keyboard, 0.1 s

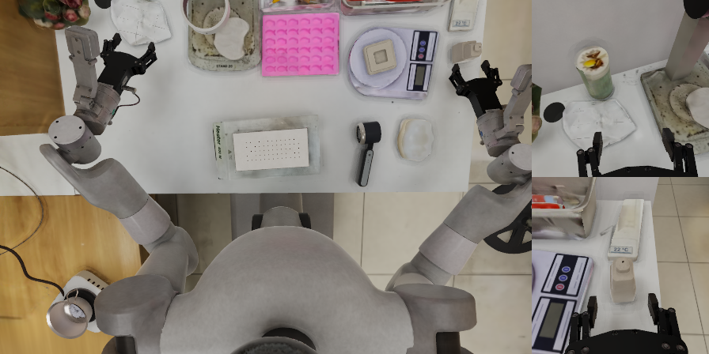R 452 796 113, -9 56 82, 99 0 11, 61. L -324 703 156, 19 59 78, 97 1 -24, 71. Camera 863, -5 98 -19, 100 5 0

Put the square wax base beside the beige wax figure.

R> a17 r8 q1 x6
